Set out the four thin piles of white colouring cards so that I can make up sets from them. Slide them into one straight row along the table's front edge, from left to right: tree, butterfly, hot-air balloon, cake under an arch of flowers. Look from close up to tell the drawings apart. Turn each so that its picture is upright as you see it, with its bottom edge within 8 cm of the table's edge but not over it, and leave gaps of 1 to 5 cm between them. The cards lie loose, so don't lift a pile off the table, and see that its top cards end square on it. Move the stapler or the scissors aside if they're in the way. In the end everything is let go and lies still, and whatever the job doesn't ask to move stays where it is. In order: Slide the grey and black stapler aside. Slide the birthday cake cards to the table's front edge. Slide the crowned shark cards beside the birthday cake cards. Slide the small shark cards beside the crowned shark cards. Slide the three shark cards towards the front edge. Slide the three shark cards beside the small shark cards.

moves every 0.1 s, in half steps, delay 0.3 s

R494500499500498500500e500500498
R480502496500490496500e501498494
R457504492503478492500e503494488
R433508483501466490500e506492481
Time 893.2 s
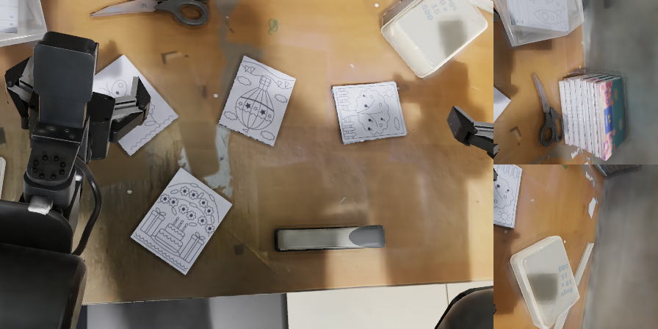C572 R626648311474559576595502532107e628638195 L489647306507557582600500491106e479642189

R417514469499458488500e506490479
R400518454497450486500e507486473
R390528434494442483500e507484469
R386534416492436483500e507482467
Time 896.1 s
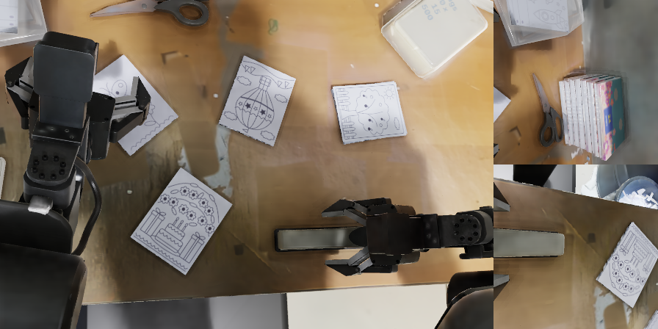C572 R577672257450586498494499600059e639626181 L489647306507557582600500491106e479642189

R502504498500500500482
R504504500500500500482
R504502500498500500478
R502500500500500500487e513496507
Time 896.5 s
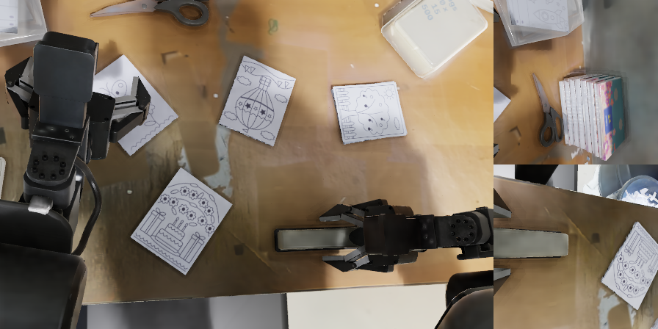C572 R577673257450587498494499600049e640626181 L489647306507557582600500491106e479642189

R502500500500502500493e514496505
R502500500500500500493
R500500500500500500493
hold
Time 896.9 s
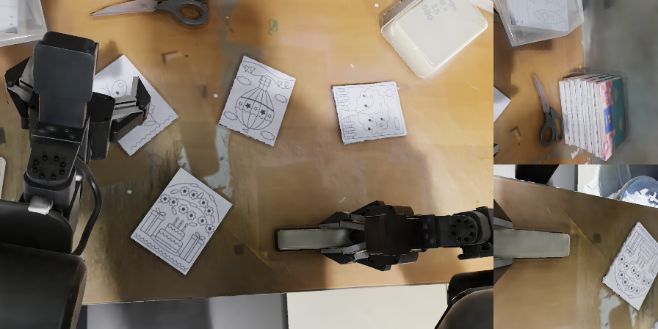C572 R578674257450587497494500600031e642625182 L489647306507557582600500491106e479642189

R506494503
R510490503
R529486511
R547484517
R562488524
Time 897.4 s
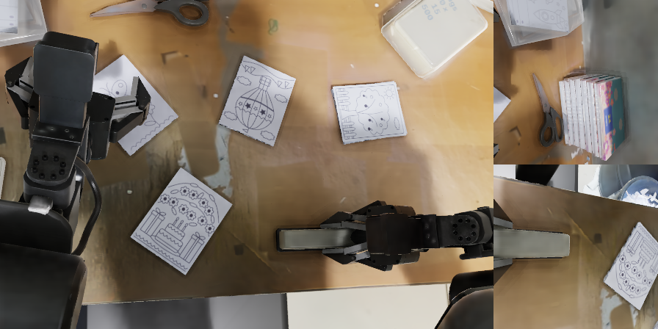C572 R578673257450587497494500600031e643625182 L489647306507557582600500491106e479642189

R568494527
R556500522e533480509
R558500522e533478509
R566500523
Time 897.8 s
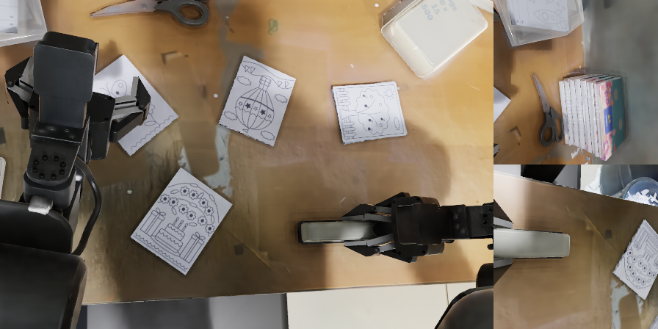C572 R587670261449586497494500600031e646623183 L489647306507557582600500491106e479642189

R558502522
R558504522
R564504523
R558504522e531480515
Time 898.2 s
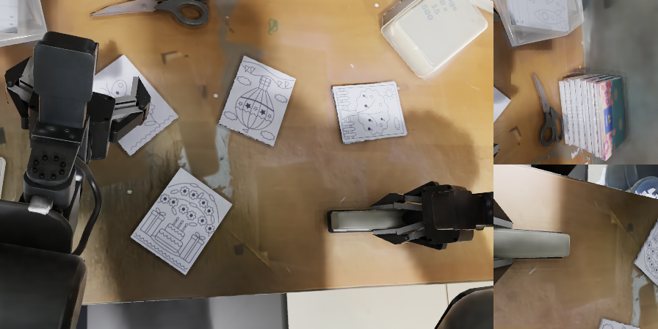C572 R599670265450586497494500600031e652619184 L489647306507557582600500491106e479642189

R552506521e530478517
R556510520
R547512517
R529508513
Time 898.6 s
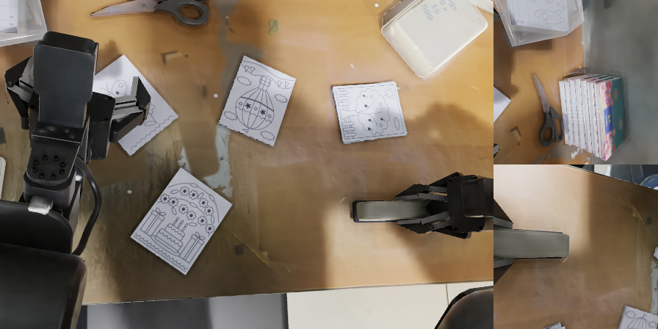C572 R610671269450586497494500600031e656617186 L489647306507557582600500491106e479642189

R511504507
R503502506e513490507
R500500504502500500516e514488505
R500502498500500500516
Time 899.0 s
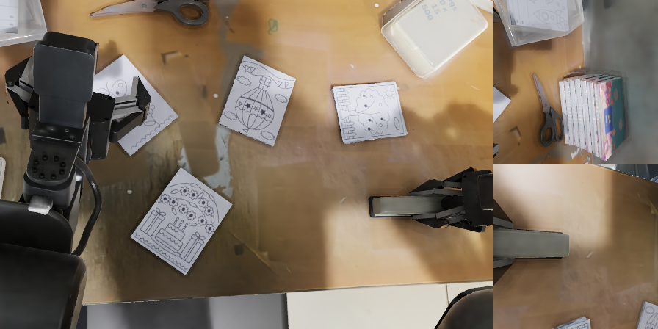C572 R618673271450587497494500600031e658615188 L489647306507557582600500491106e479642189

R496492500498500500532
R494482501500500500524
R492462501502500500535
R490450499500500500524
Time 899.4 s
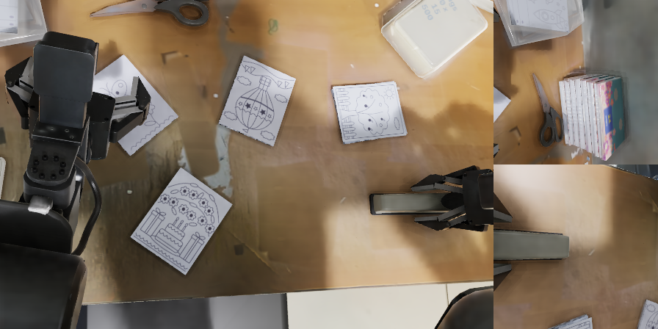C572 R618674271450587497494500600048e660614189 L489647306507557582600500491106e479642189

R488450501500500500533
R486456503502500500522e519480506
R492474503502500500513e517480506
R500494498
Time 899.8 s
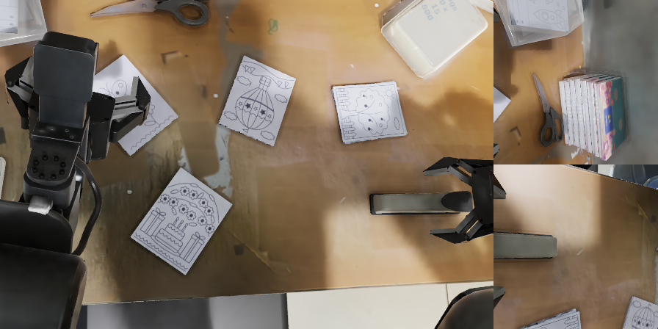C572 R616666271450587497494500600088e660613189 L489647306507557582600500491106e479642189

hold
hold
hold
hold
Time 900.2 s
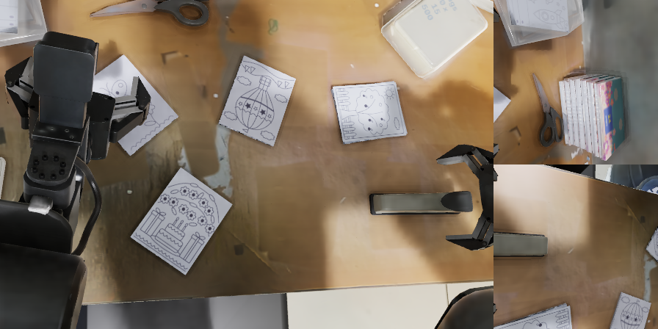C572 R615661271450587497494500600106e662611189 L489647306507557582600500491106e479642189

R496500502e500502502
R490504503500500504500e497508506
R475510506497498506500e491518511
R463516508497498508500e486530517
R451518511497498512500e480536522
R438522514497496514500e475542528
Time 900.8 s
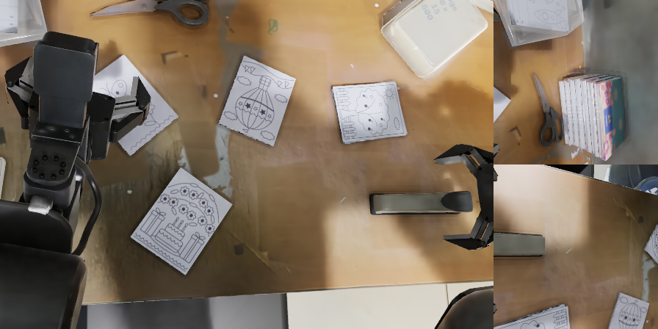C572 R613662272449586497494500600106e662612190 L489647306507557582600500491106e479642189

R424522516497492514500e472548537
R410520515497488514500e467552545
R400518516497486514500e464552553
R390514515497482514500e459550562
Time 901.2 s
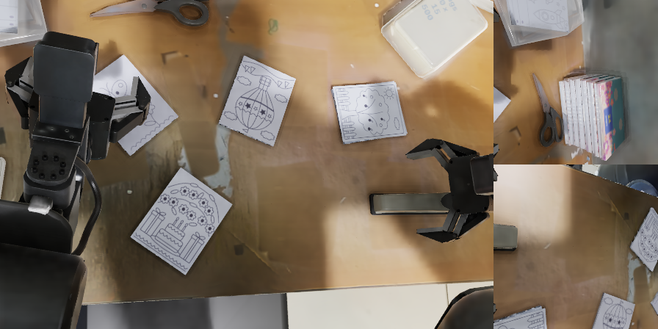C572 R603666274443582493491502600106e658620195 L489647306507557582600500491106e479642189

R382508514499478514500e457548570
R376502509501474512500e454544576
R375500503501470506500e451538581
R376496497504468504500e451532587
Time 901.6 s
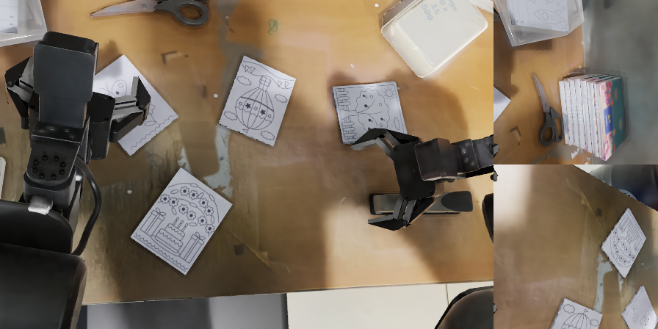C572 R582670277437576485480503598106e650630206 L489647306507557582600500491106e479642189

R380494492506466501500e451522589
R389494487506464497500e450514591
R399496482509464493500e450506591
R413500481513464489500e453500586
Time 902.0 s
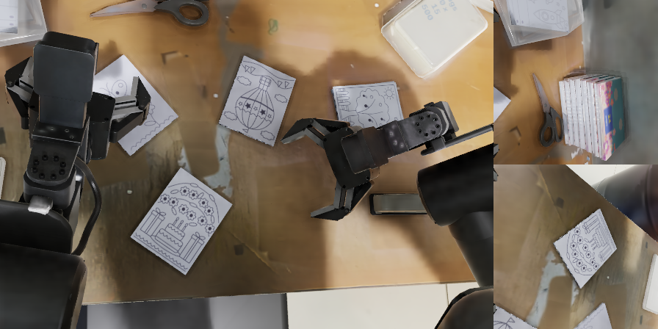C572 R557670277438574472459500591106e641637222 L489647306507557582600500491106e479642189

R426502478515464487500e455492582
R440506480516466486500e458486578
R453510483516470484500e463482571
R465514486516472484500e465480563
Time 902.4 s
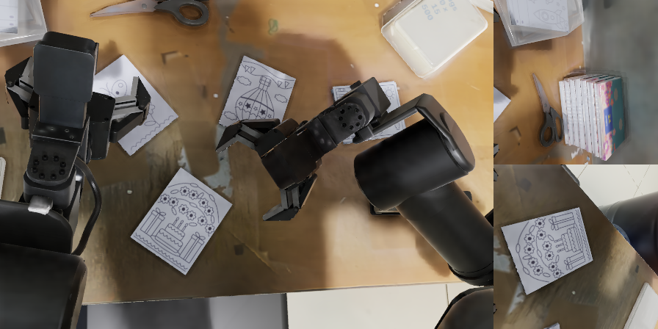C572 R538670273451579463438498578106e631638240 L489647306507557582600500491106e479642189

R477514490516476484500e470480553
R486514495514480485500e477480544
R490512497511484489500e482484536
R496510500509488491500e487486527
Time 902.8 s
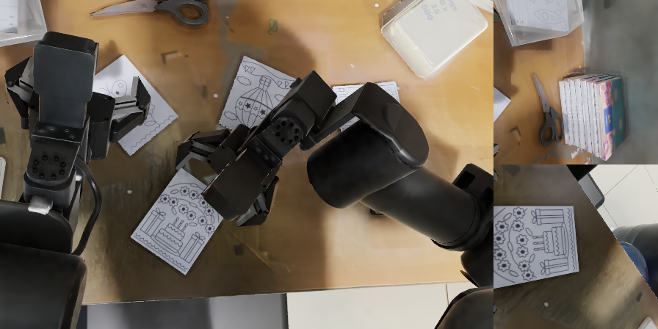C572 R529672269468588464422498563106e624635253 L489647306507557582600500491106e479642189

R498506500507494495500e490492515
Re495498506
hold
hold
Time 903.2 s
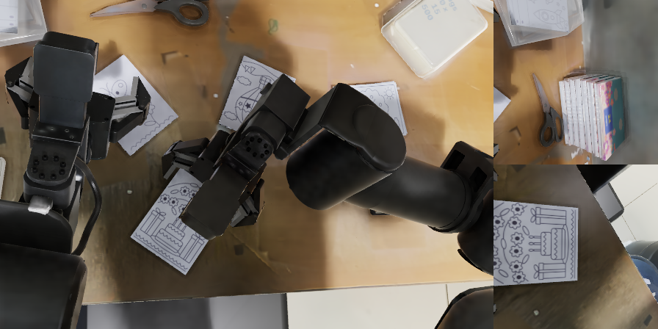C572 R528674269478592468416499555106e620632260 L489647306507557582600500491106e479642189

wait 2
R493514489
R488526483
R490528479e497494510
R494524483e500488518
R499518492
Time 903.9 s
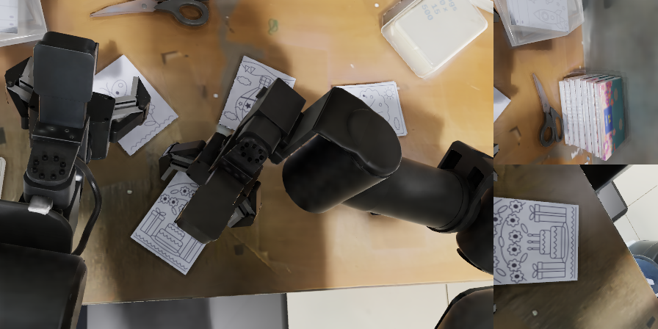C572 R526676268479593469416499555106e620632260 L489647306507557582600500491106e479642189

R501512494
R498510496
R497510494e499492514
R495510491e498490516
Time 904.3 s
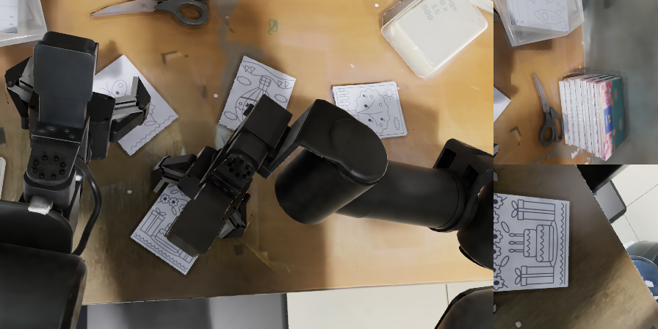C572 R525680265479593469416499554106e619631262 L489647306507557582600500491106e479642189

R500506498
R502500500500500498492
R502498502500500500492
R502496502500500500490
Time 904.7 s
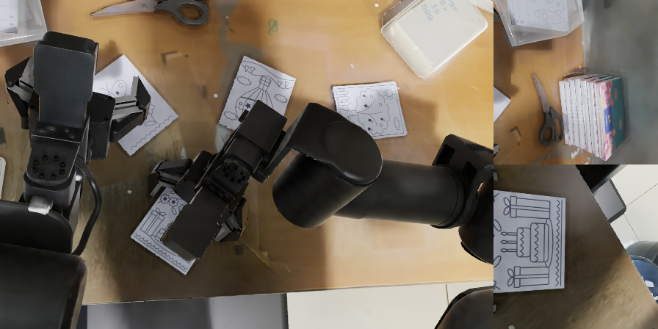C572 R524682264479593469416499554106e619630263 L489647306507557582600500491106e479642189

R502494502500500500494e503488514
R502496502500500500490e504486517
R504498502500500500492
R502500500500500500495
